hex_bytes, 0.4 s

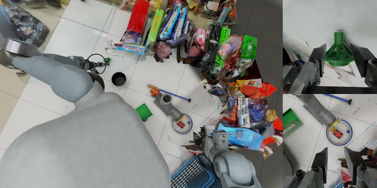R 279 758 -74, 0 97 26, 100 0 1, 27. L -301 1132 432, 45 82 34, -89 44 11, 39. Camera 1191, 0 99 16, 100 0 0

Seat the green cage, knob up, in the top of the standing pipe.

800800800800800800BC27F681580F7F98027F69AE
